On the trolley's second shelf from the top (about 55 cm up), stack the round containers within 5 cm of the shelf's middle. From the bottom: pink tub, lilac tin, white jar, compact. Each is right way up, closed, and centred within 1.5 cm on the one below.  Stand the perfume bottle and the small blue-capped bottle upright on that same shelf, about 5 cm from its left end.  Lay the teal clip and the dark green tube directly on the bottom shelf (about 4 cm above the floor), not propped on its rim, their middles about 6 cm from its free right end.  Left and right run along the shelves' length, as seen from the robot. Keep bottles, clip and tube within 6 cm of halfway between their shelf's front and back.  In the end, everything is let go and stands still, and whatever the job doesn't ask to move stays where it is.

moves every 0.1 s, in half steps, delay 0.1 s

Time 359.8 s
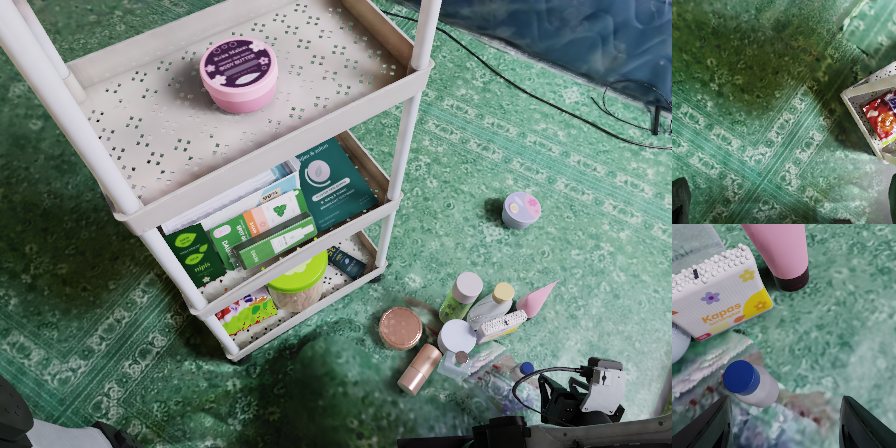C560 R594714296492562578598518497053 L392616325499589545600498506098

R468502498528486465500
R480498501522490469500
R488496501519494475500
R494492504515496483500
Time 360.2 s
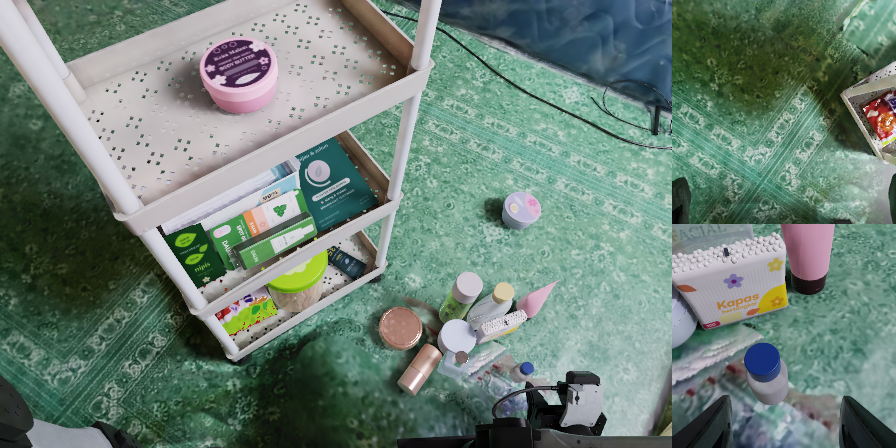C560 R590717294494555584600504504053 L392616325499589545600498506098

R496490504511498487500
R486488507508500496500
R470488509506500504500
R472488509506500506500
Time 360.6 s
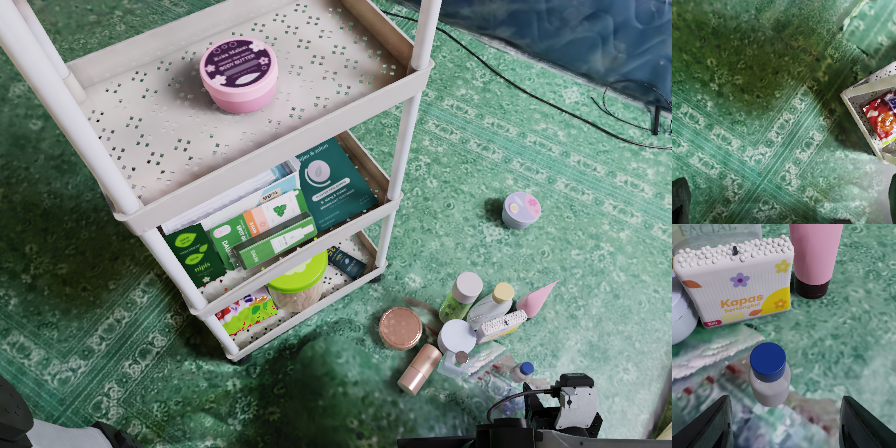C560 R589717294495553585600500506053 L392616325499589545600498506098

R478488509506500504500
R488490507
R488490505
R488490505
R488490505
R488490505
R488490505
R488490505
R488490505
R488490505
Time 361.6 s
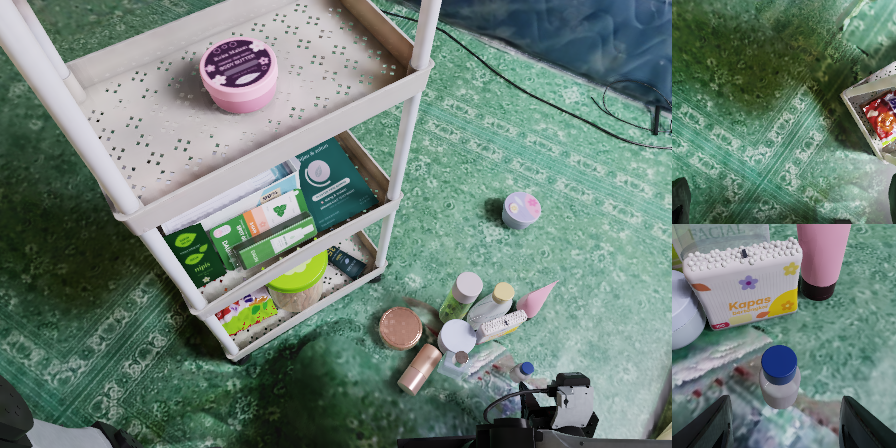C560 R587717295494553585600501506053 L392616325499589545600498506098

R492492506
R496494504
R498496504
R498496502
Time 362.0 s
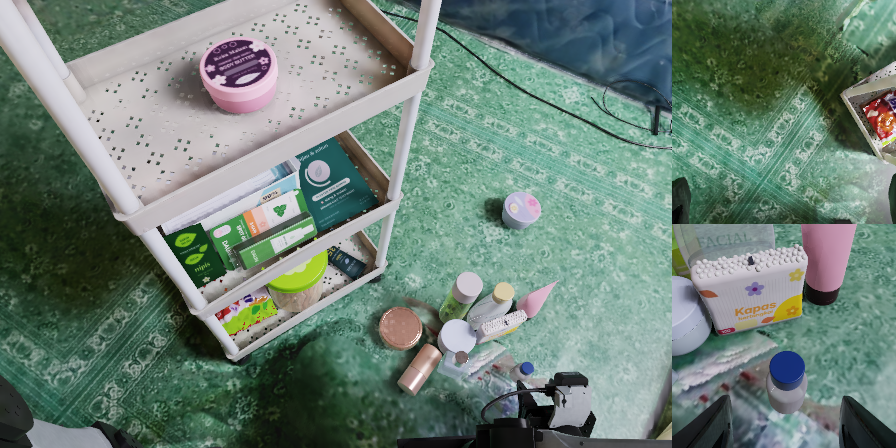C560 R586716295494551586600501506053 L392616325499589545600498506098

R498496502
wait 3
R494502506502502502500
R489506511
R489514515
R489518519504500510500
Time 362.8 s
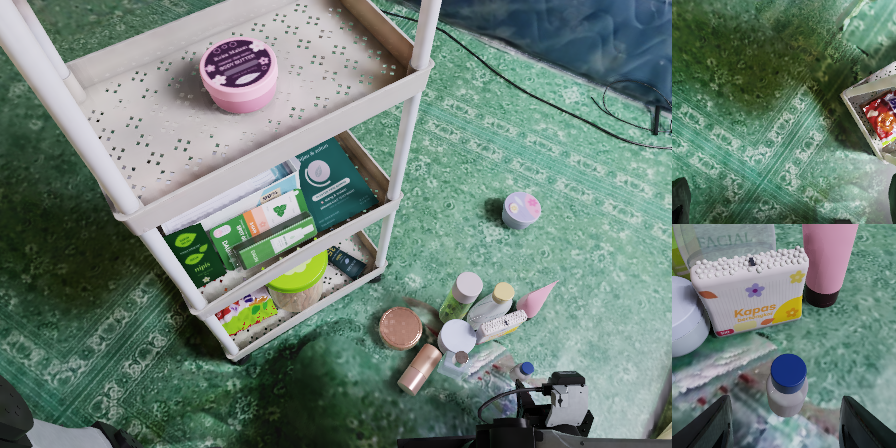C560 R586717296495551586600499506053 L392616325499589545600498506098

R491520520503502512500
R497520518502502508500
R499518518502504508500
R495518518502504510500
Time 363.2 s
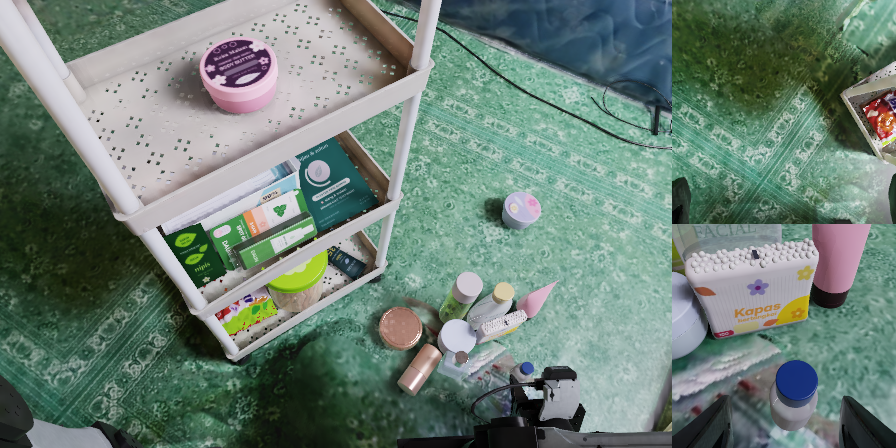C560 R585720299495550586600498507053 L392616325499589545600498506098

R489518517501504514500
R489520517501504514500
R495522518499504512500
R499522518500504510500
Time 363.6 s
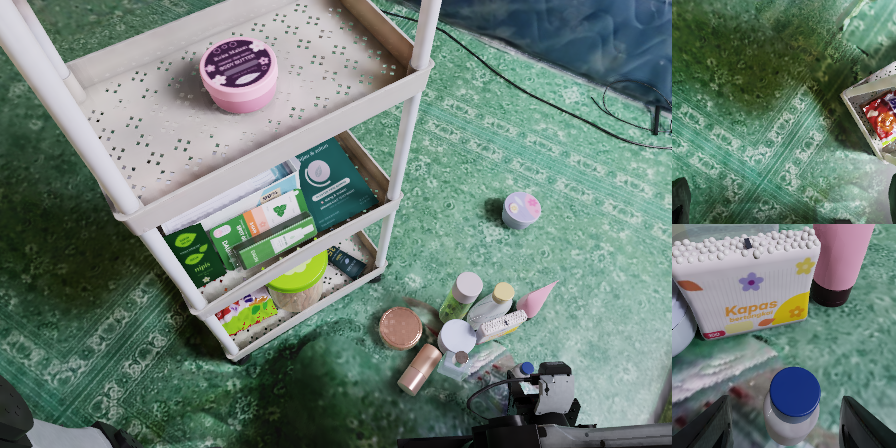C560 R586724302495550586600498507053 L392616325499589545600498506098

R501522514500504510500
R502522510498504510500
R506516506498502508500
R510510502
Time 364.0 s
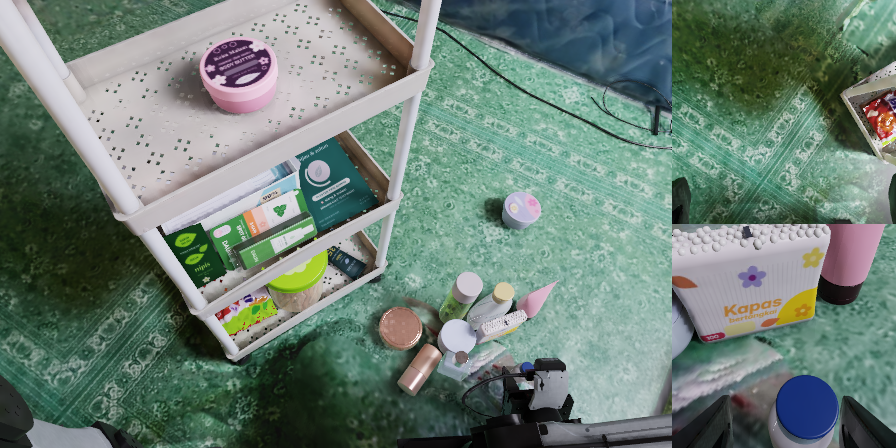C560 R585727304494550586600500506053 L392616325499589545600498506098

R512508501
R510506500
R512506501
R510506500
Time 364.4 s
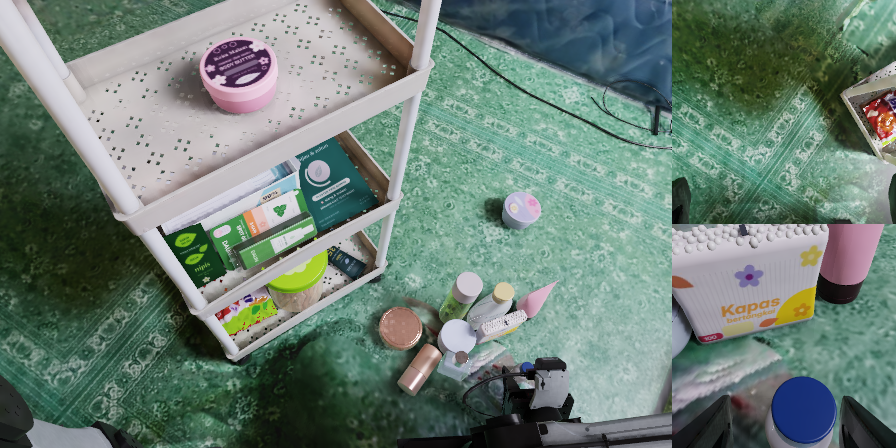C560 R585727304494550586600501506053 L392616325499589545600498506098

R510506500
R510506500
R510506500
R510506500
R508506500
R506504500
R502504500
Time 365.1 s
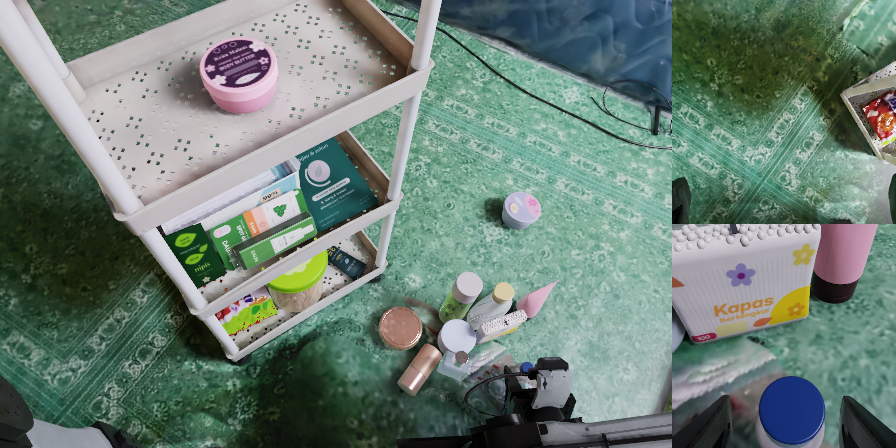C560 R586727304494550586600501506053 L392616325499589545600498506098

R502504500
R502504498
R502504498
R502504498
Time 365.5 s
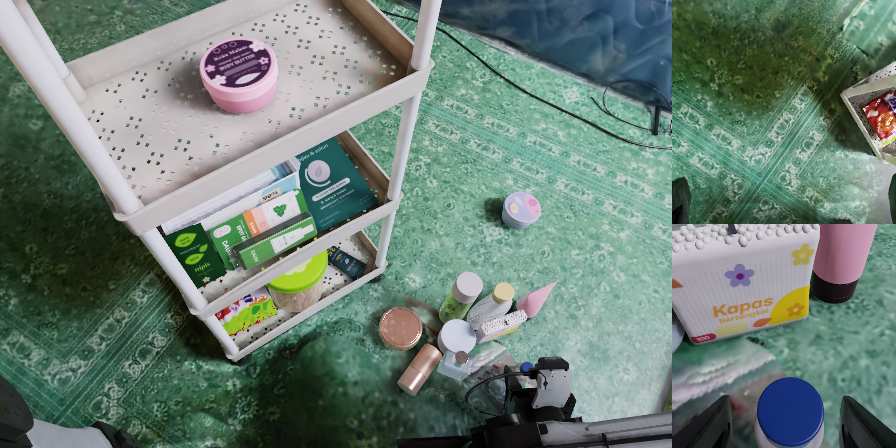C560 R586727304494550586600502506053 L392616325499589545600498506098

R502504498
R502504498
R502504498
R502504498
R502504498
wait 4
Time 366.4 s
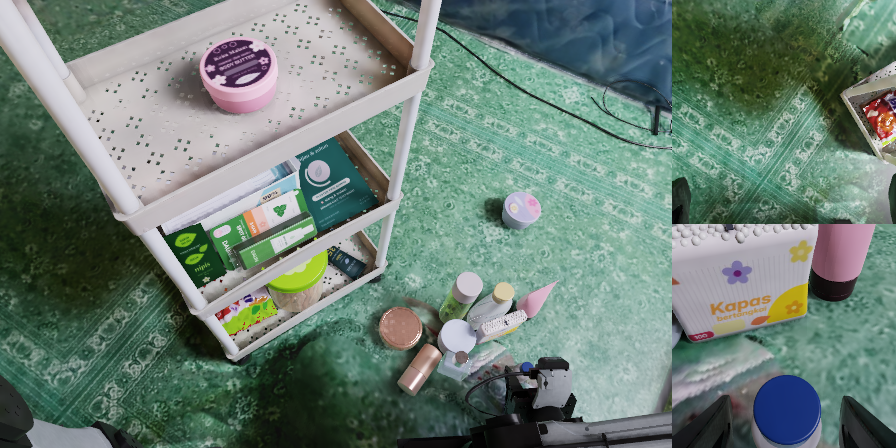C560 R586728304494551586600501506053 L392616325499589545600498506098

hold
R500500500500500500495
R500500500500500500495
R500500500500500500494
R500500500500500500494
